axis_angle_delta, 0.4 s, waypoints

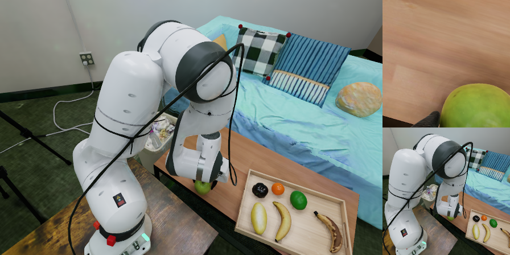R 338 -59 40, 0 0 -100, 34 -94 0, 76. Camera -72 -304 889, 55 44 -71, 65 -76 3

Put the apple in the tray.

position: -0.3 0.0 4.8; rotation: 0.32 0.66 -0.68 0.7; gripper: 7.0
